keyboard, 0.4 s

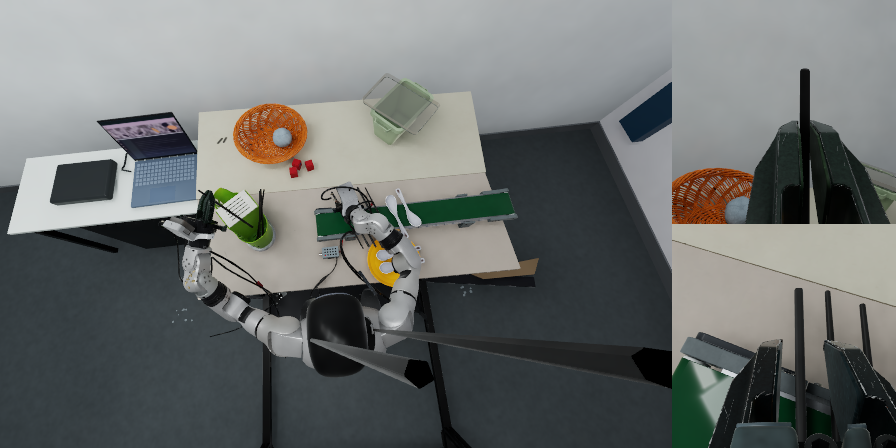R 2 876 359, -37 68 63, 89 8 44, 21. L -323 615 271, 23 -35 91, 91 -25 -33, 5. Camera 987, -1 95 30, 100 1 0

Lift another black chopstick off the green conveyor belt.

R> a6 f15 w6 L> d7 f26 w1 k2 q6 j3 x5
